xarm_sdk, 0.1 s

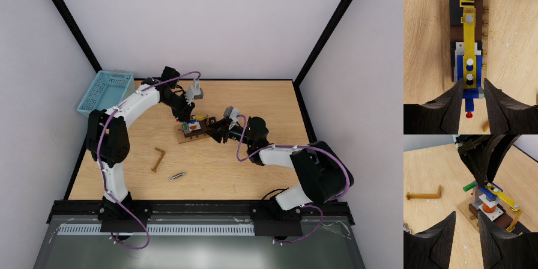R 298 -34 180, 39 92 -1, 92 -39 -2, 30. L 382 57 143, 10 -64 -76, -95 -28 11, 27. Camera -119 -3 849, 50 0 -86, 0 -100 0
right.set_servo_cartesian([297.7, -34.4, 179.5, -117.0, -88.5, 4.2])
right.set_gripper_position(283)
left.set_servo_cartesian([382.3, 56.5, 143.3, 171.8, -39.7, -68.5])
left.set_gripper_position(258)

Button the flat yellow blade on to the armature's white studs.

right.set_servo_cartesian([297.6, -34.5, 179.5, -116.0, -88.6, 3.3])
right.set_gripper_position(288)
left.set_servo_cartesian([392.5, 41.5, 171.5, 176.0, -45.4, -73.3])
left.set_gripper_position(271)
